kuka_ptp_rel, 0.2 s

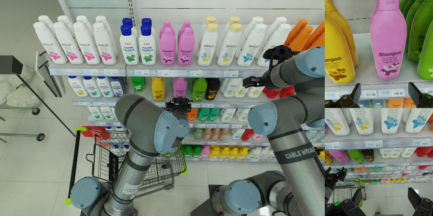R joints -72 -53 -112 -77 81 17, 376 -369 422, 49 -1 -87, -3 -100 0, 88. L joints -125 -132 -118 35 121 -17, 546 -74 70, 87 1 -49, -1 -100 -4, 87. Camera -124 -7 1001, 55 2 -83, 3 -100 -1

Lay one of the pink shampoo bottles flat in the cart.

L: PTP_REL {A1 -0.05, A2 -0.04, A3 0.19, A4 -0.11, A5 0.25, A6 -0.40}
L: GRIP(87.6)
